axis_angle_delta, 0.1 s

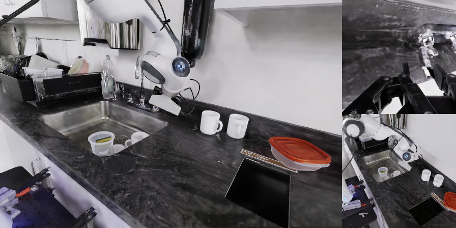R 722 3 238, 59 55 -59, -42 84 35, 40. Camera 13 -471 497, 80 48 -36, 54 -84 7

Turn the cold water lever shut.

position: 0.3 -0.1 -0.6; rotation: 0.54 0.81 0.25 2.0; gripper: 4.0
